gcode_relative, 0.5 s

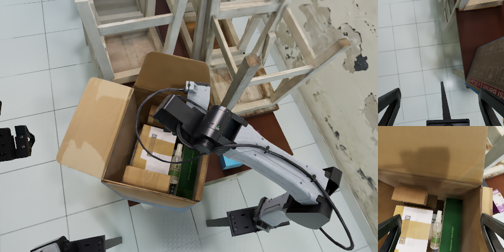R 300 -94 459, 62 -12 -78, -20 -98 -1, 98. L 274 349 493, 45 -2 -89, -1 -100 2, 98. Camera 30 25 1062, 36 -16 -92, -18 -98 11

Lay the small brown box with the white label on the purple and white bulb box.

T1 G91 G1 X-1.5 Y45.9 Z-35.2 A0.9 B-3.5 C-3.5 S98.2
